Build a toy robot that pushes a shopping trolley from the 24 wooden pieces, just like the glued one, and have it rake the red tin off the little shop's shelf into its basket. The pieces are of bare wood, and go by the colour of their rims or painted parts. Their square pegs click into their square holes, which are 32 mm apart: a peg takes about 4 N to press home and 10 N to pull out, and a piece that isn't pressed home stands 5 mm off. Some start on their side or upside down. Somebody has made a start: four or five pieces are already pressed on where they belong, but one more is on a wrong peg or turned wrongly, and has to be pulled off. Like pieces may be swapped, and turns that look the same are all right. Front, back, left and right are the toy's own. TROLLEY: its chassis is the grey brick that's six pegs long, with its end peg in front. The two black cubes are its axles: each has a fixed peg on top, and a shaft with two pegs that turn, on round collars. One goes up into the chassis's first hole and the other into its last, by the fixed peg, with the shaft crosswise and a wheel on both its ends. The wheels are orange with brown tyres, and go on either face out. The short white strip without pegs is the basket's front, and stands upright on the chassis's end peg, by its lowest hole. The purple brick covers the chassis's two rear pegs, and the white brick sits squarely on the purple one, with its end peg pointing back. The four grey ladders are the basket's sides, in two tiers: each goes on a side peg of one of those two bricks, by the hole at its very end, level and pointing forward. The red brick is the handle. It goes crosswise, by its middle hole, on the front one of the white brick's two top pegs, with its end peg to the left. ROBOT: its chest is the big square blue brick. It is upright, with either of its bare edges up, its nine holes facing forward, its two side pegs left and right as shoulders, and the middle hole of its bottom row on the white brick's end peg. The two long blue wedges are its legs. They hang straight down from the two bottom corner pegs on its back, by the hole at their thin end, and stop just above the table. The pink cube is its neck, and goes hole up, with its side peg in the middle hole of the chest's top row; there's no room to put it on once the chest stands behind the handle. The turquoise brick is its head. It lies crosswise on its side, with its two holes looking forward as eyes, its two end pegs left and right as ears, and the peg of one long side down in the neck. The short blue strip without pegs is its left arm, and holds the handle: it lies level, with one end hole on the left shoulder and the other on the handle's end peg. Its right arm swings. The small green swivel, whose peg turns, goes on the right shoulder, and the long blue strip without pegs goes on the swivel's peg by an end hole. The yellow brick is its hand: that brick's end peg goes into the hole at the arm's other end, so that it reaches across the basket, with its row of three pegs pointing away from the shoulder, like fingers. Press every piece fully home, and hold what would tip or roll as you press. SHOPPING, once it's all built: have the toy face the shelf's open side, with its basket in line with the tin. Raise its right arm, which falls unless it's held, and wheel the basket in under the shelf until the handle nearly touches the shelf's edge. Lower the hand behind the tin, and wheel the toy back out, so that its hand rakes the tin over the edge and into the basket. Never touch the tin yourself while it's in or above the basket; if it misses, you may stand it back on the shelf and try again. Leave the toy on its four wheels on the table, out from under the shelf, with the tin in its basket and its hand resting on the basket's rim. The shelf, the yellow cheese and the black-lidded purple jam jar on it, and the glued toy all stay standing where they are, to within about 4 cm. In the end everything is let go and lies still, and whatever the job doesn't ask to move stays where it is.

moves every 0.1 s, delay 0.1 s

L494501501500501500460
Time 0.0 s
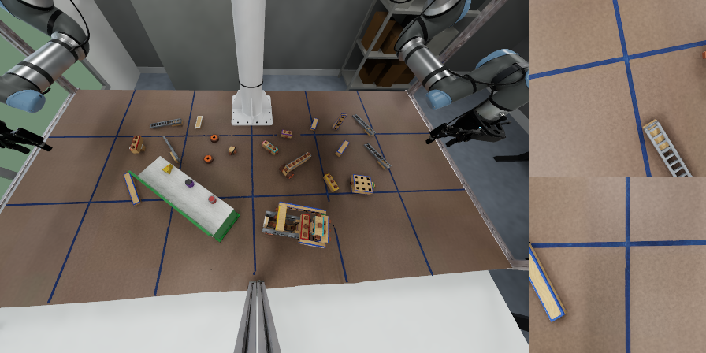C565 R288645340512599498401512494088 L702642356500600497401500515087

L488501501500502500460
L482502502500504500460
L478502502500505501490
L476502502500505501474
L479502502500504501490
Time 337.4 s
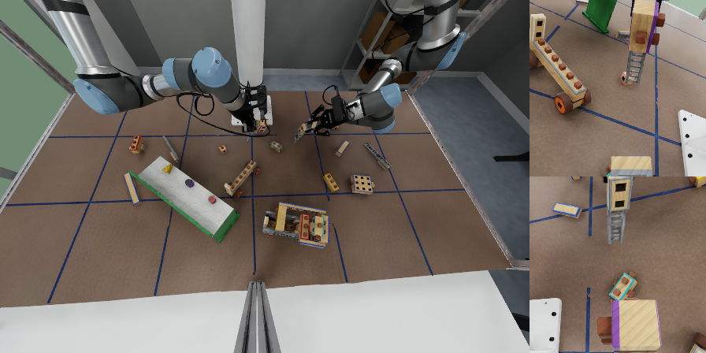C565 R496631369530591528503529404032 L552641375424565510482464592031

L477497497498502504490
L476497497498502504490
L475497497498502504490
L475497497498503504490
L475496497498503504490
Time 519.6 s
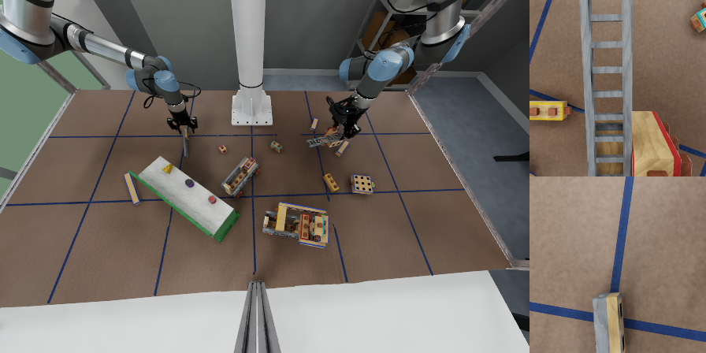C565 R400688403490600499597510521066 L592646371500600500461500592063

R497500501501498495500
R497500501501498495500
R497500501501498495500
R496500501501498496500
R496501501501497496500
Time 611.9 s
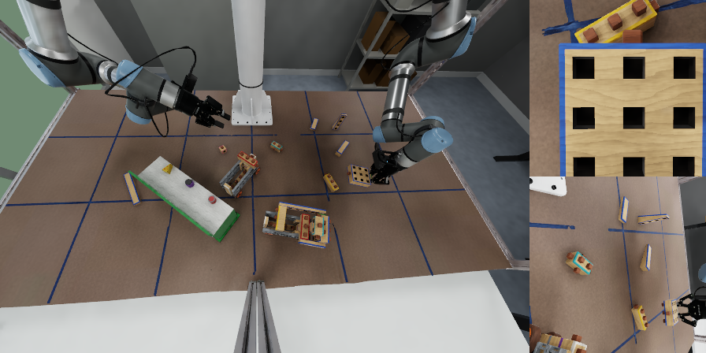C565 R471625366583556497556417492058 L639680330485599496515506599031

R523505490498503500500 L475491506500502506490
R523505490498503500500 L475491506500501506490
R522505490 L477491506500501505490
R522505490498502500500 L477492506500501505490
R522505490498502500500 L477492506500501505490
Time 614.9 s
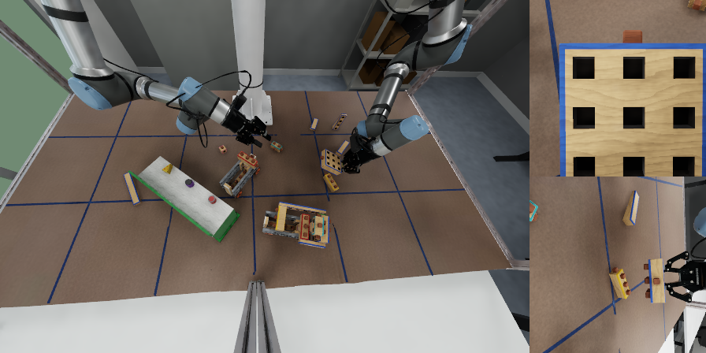C565 R510633348581555479555417493058 L597669339461592499520510597032

R521505491 L475493507501502504490
R522505491498502500500 L475493507501502504490
R522504491 L474493507501502504490
R522504491 L474493507501502504490
R521504492499502500500 L476493506501502504490
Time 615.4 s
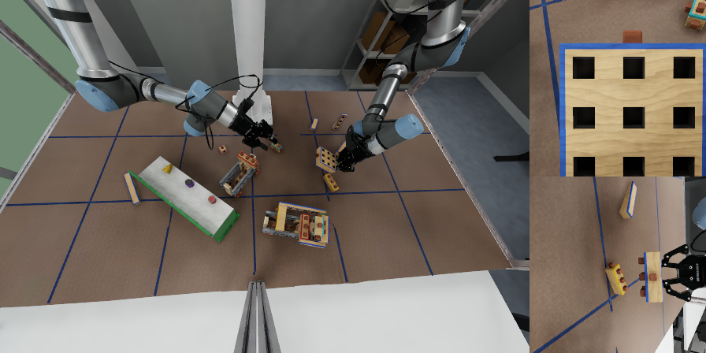C565 R516634345580555476555417493058 L590668341457590500521510597032

R519503492 L476493506501502504490
R517503493 L476492506501502504490
R516503494 L476492506501502504490
R515503494499501500500 L475492507501502504490
R514502495 L475492507501501504490
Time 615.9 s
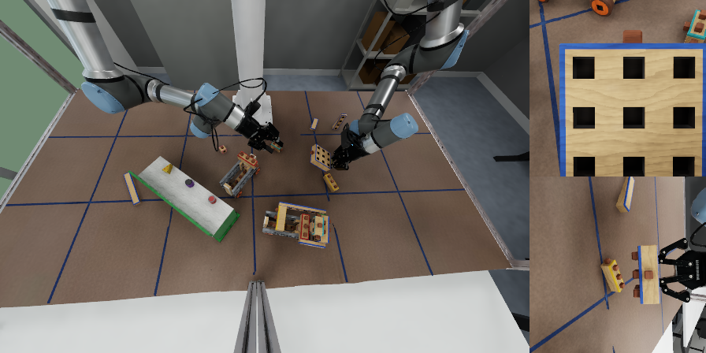C565 R522635343580555475555417493058 L583666342454589501522510597032

R514502495 L475492507501501504490
R514502495 L475493507501502504490
R513502495 L476493506501502503490
R510502496 L476493506501502503490
R507501497 L476492506501502503490
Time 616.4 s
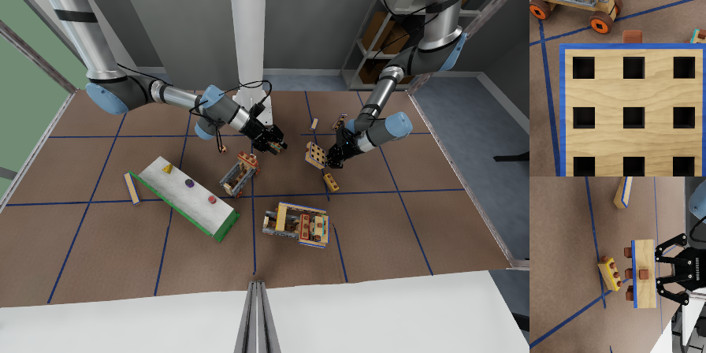C565 R525636341579555474555417493058 L576664344451587503523510597032

R504501499 L476492506501502503490
R502500499 L476492507501502503490
L477492506501502503490
L478492506501501503490
L480493506501501503490
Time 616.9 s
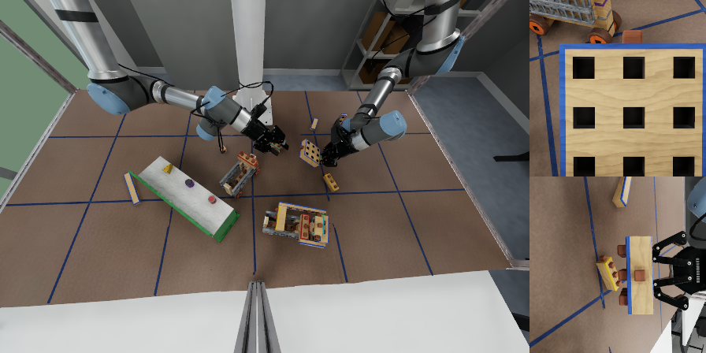C565 R526636341580555474555417493058 L569662346449586504524510597032

L482493505
L484494505
L486495504
L488495504500501502490
L489495503
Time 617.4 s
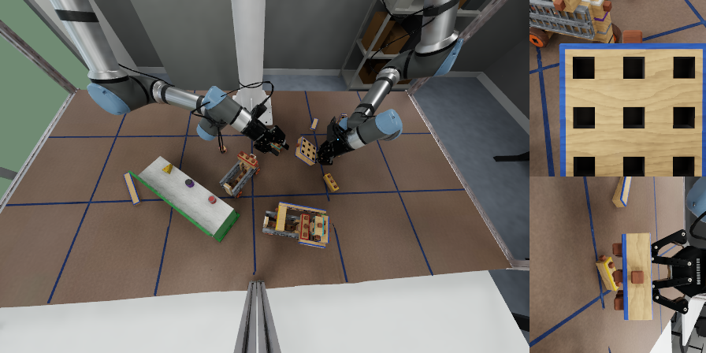C565 R526636341580555474555417494058 L565661347448585505524509597032

L490496502
L490495502
L491496502
L492496502500501501490
L493496502
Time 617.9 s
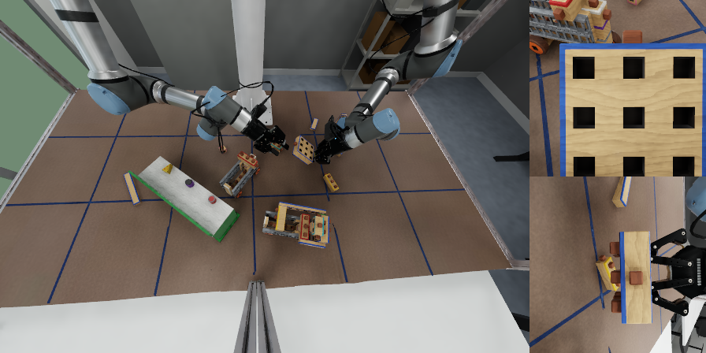C565 R526636341580555474555417494058 L562660347447585505524510596032

L494497502
L494497502
L494497502
L495497502
L495497501
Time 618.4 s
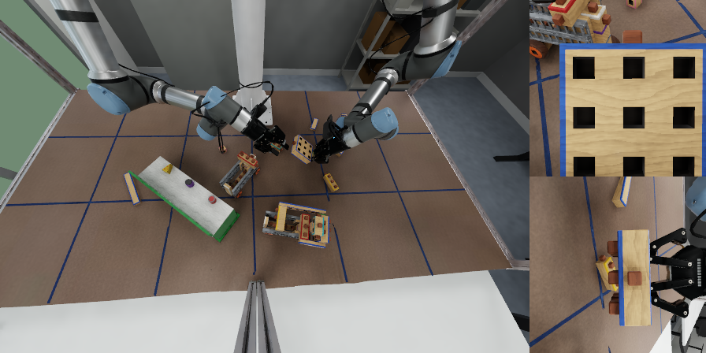C565 R526636341580555474555417494058 L560660348447584505525510596032

L496497501500501501490
L496497501
L496497501
L496497501
L496498502
